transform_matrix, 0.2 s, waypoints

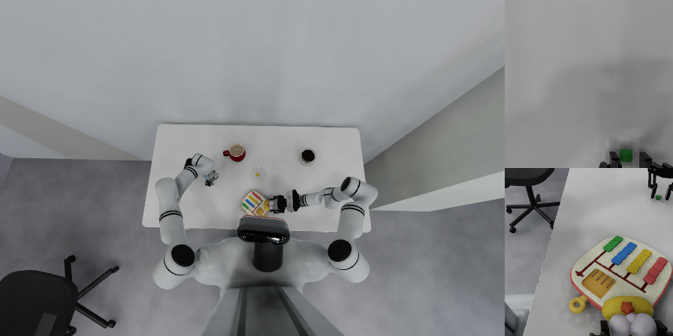R 235 -86 26, 3 70 -71, 100 -4 0, 52. L 378 236 21, 0 1 -100, 96 -30 0, 27. Camera 46 22 1264, 30 -1 -95, -3 -100 0
right matrix: 0.029 0.999 0.026 0.235 0.709 -0.039 0.704 -0.086 0.704 -0.002 -0.710 0.026; gripper: 0.052
left matrix: 0.295 0.955 0.001 0.378 0.955 -0.295 0.007 0.236 0.007 -0.001 -1.000 0.021; gripper: 0.027

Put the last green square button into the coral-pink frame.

right matrix: 0.028 0.999 0.026 0.235 0.710 -0.038 0.703 -0.086 0.703 -0.001 -0.711 0.026; gripper: 0.046
left matrix: 0.294 0.956 0.001 0.376 0.956 -0.294 0.006 0.236 0.006 -0.001 -1.000 0.016
